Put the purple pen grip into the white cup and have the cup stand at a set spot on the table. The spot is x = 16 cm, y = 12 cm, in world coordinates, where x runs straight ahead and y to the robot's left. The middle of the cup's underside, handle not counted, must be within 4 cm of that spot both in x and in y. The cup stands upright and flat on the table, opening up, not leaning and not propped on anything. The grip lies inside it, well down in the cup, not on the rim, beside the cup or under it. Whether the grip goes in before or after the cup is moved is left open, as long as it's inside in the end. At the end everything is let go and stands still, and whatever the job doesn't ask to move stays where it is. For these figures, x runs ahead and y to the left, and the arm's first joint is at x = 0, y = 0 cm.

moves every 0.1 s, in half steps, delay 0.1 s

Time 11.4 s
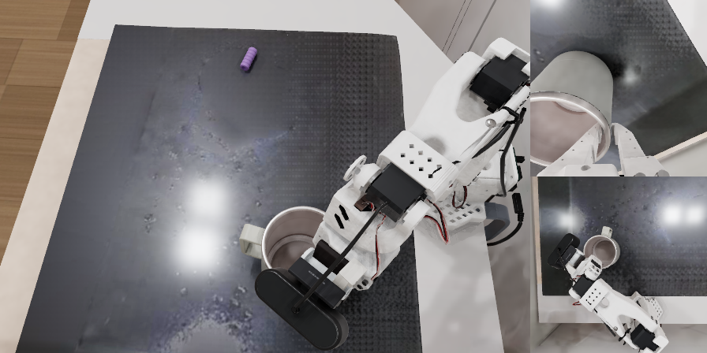C563 R515620279483597484430499571016

R489490513502510498516
R493474507500506500500
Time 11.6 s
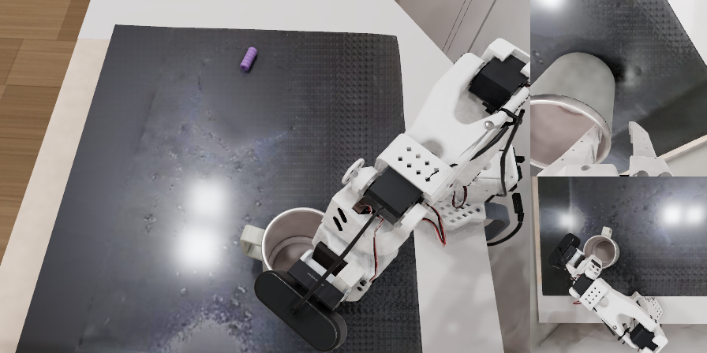C563 R515620279485598486430499571025

R492456505
R492444503496506502500
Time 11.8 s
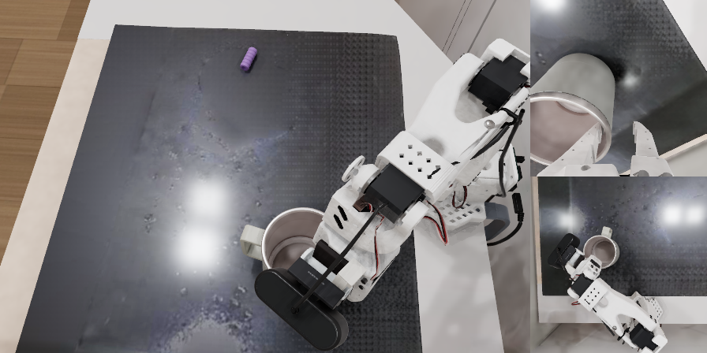C563 R515617279485598486430499571026

R484444505496512502500
R481448510496516502500
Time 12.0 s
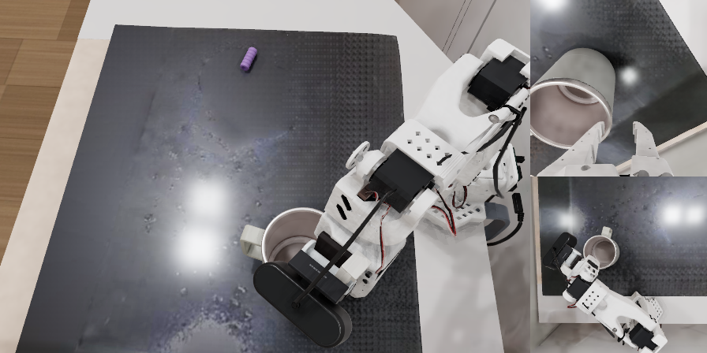C563 R514611279485598486430499571026

R466464519494532503505
R452480529492546501505
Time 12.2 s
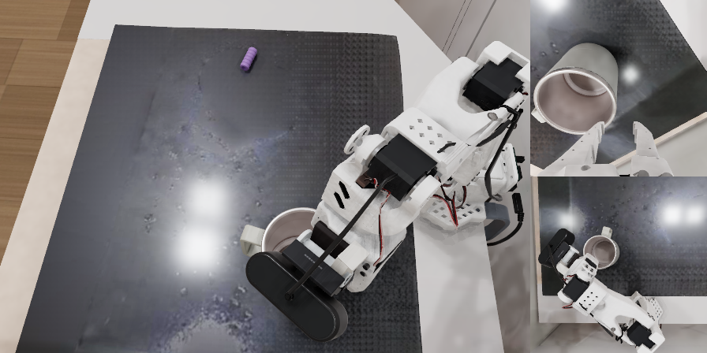C563 R512608280483597485434500575027

R436490548492568499506
R425492559490580499500
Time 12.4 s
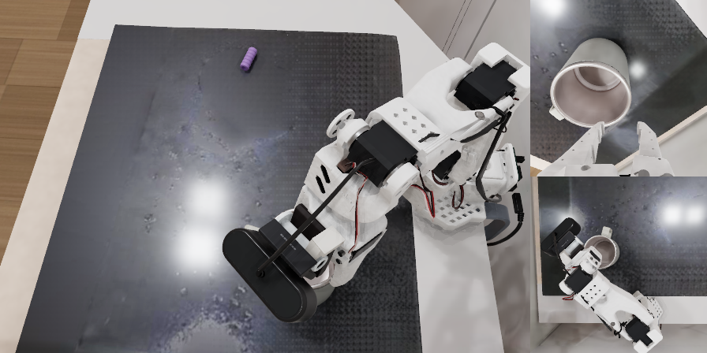C563 R506607283481597487450502587031

R425494575490586501500
R428494585488588501500
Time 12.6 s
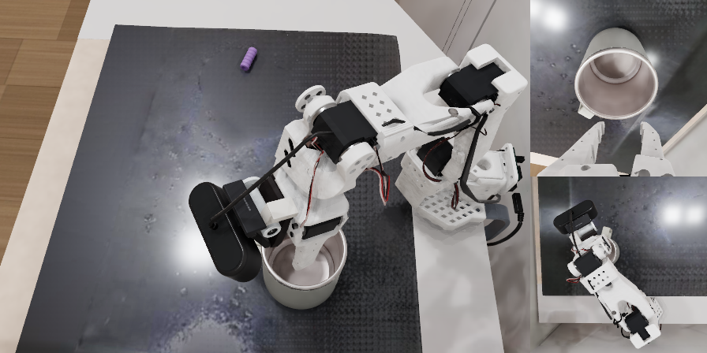C563 R498607290479597490476505597033

R435494597488590503500
R442496604488588503500
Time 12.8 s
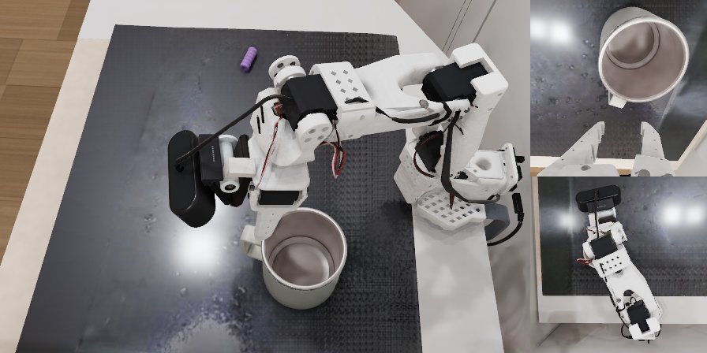C563 R491607298475597493506509599033

R453506615488590505500
R463516620488590505500
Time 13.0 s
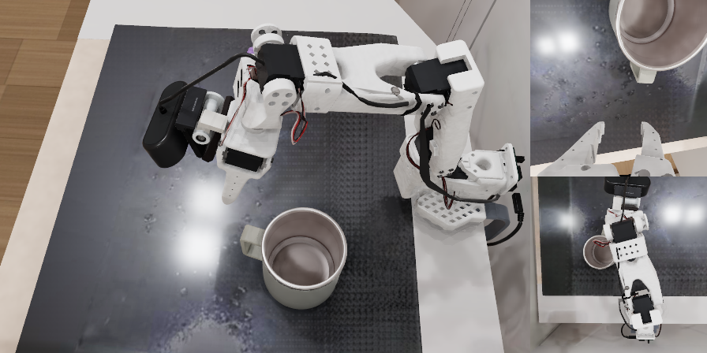C563 R486608309474596497534512593033

R476526627490590505500
R486534632490588505500
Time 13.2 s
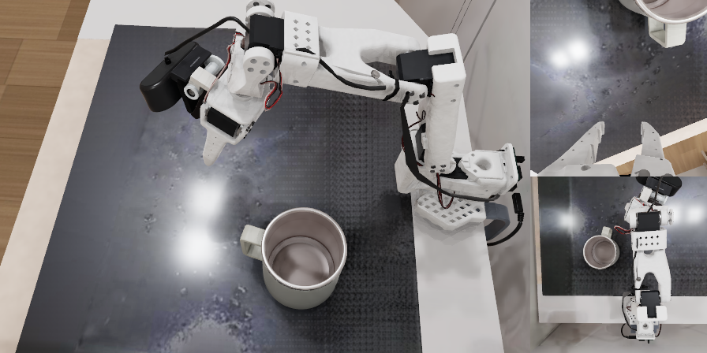C563 R482612324471596503565518574033

R501538637491590507500
R513546639490590505500
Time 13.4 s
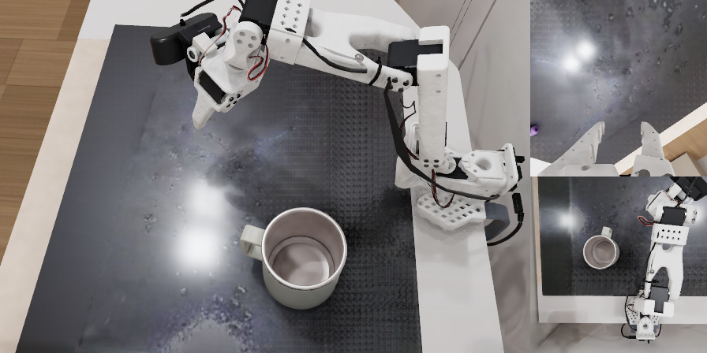C563 R482617337471595508583521551033

R529544638490588505500
R539542635493586509500
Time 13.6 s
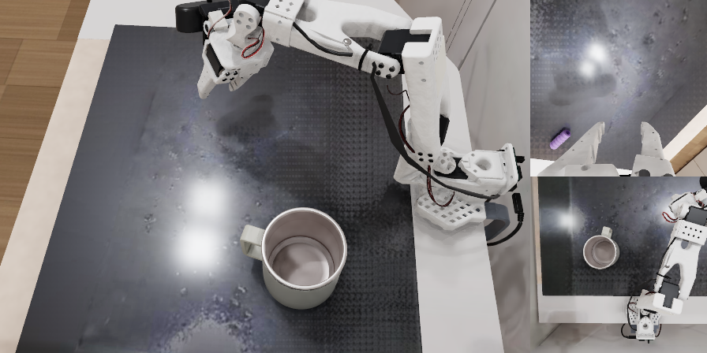C563 R483622347473596511592522531033

R543534614495574509500
R545530592495562507500
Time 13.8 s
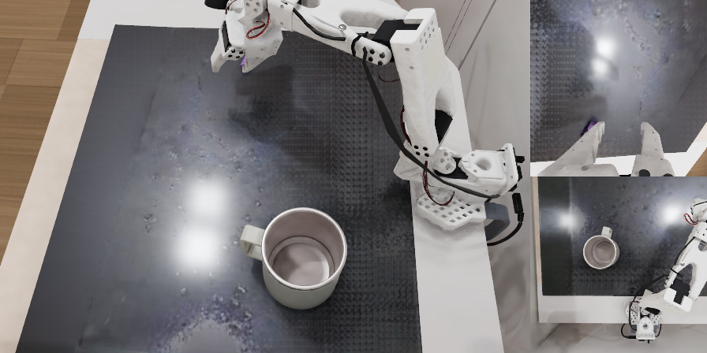C563 R488627360475596516597525502033

R532518565499544506500
R524508546501530506500
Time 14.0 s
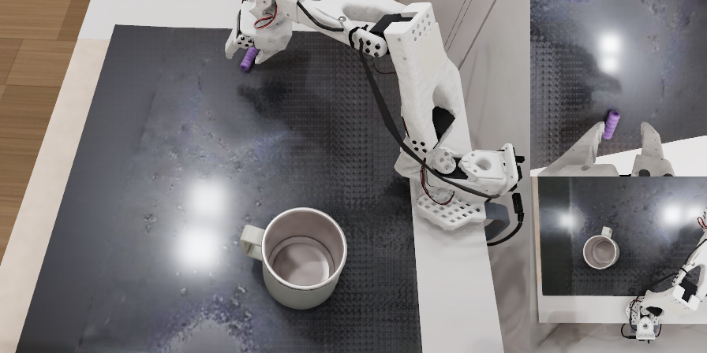C563 R490630364476596518596525493033

R513498529500518504500
R510494519500514504500
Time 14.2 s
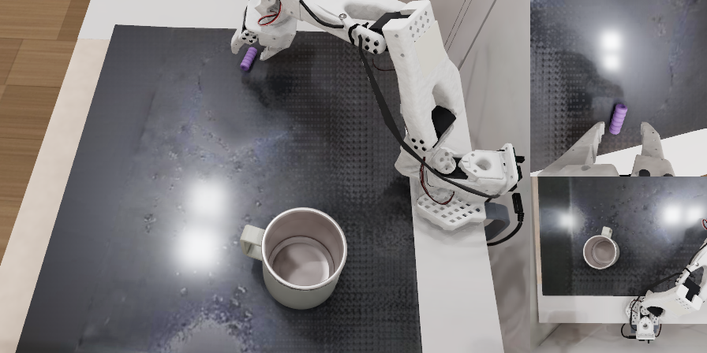C563 R491630366476595519596527490033

R507492513500512504500
R509492511500510502500
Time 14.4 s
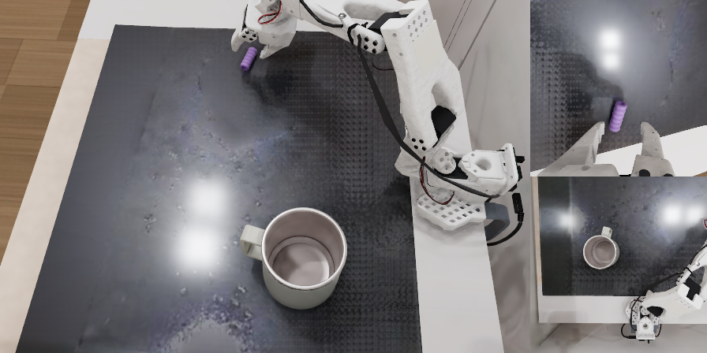C563 R491630366476595519596527489033

R507490513500510504500
R507490513500510504500
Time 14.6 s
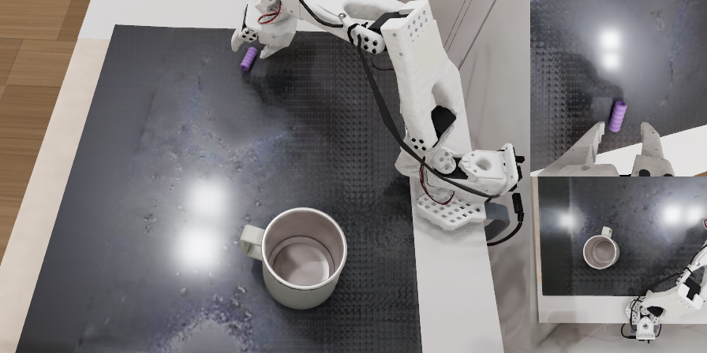C563 R491630367476595520596527488033

R507494509500506502500
R503494506
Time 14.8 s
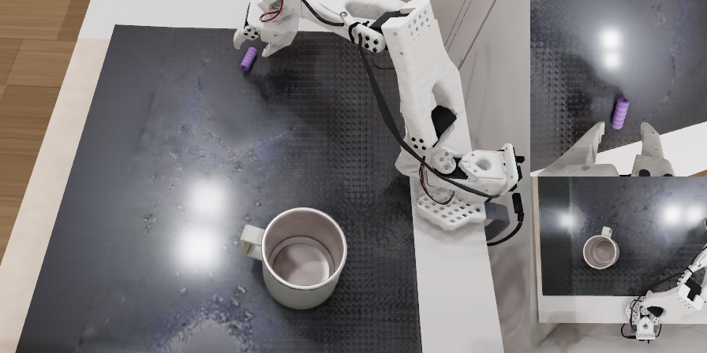C563 R492630367476595520595527486033

R500498504
hold
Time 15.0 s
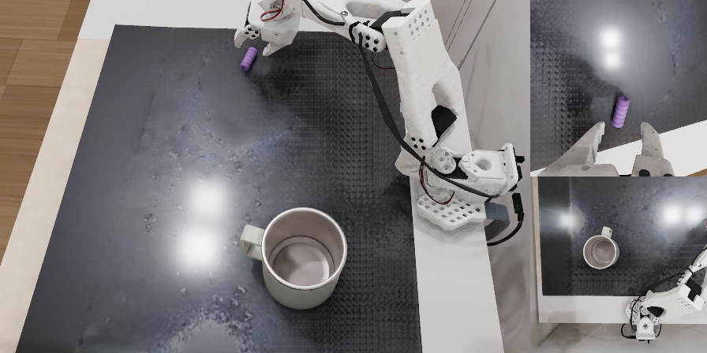C563 R491630368475595520595528486033

hold
hold
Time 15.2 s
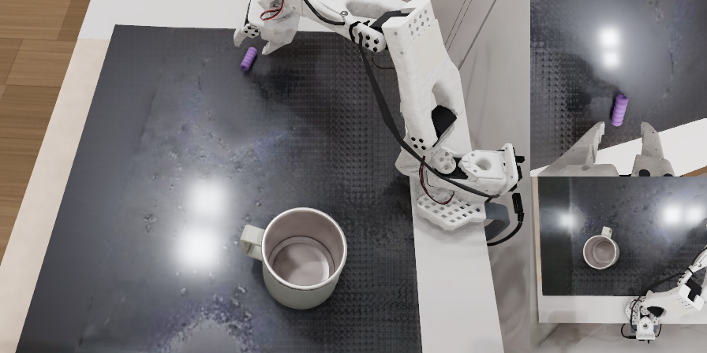C563 R491630368475595521595528486033

R496508502
R495516507
R493530509
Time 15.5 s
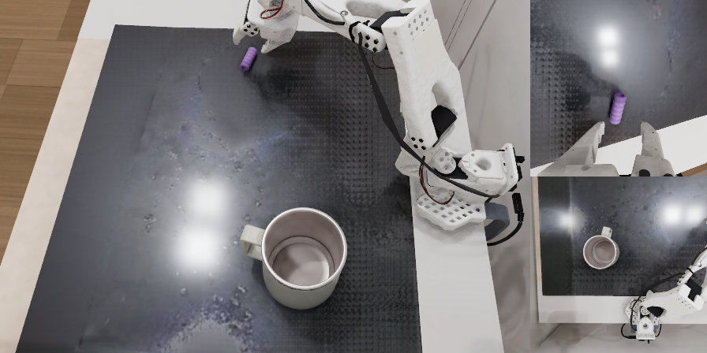C563 R491630368475595521595528485033

R491540507
R492534505
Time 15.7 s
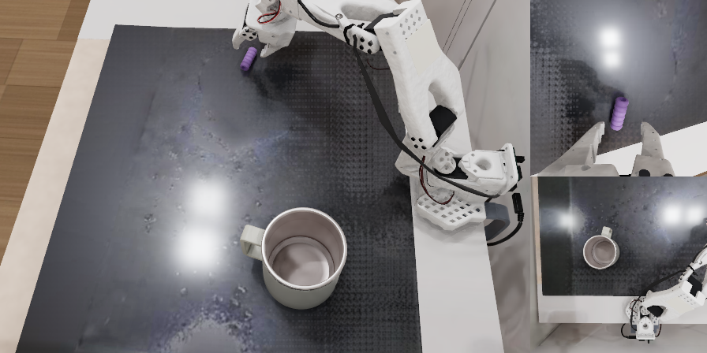C563 R490634369476595520595527485033

R498526502
R490514501500498500485
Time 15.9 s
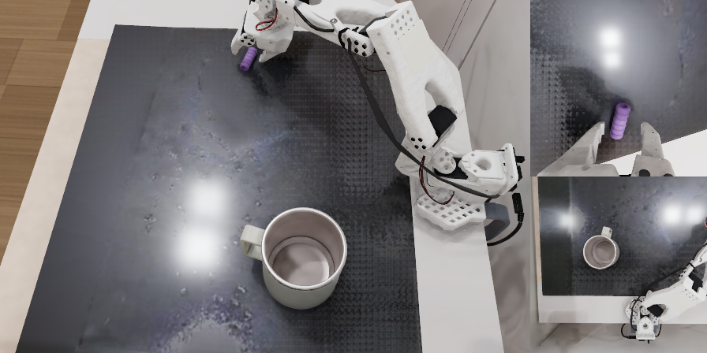C563 R490636370475595521595528485033

R482510500500496500485
R484506500500496500473
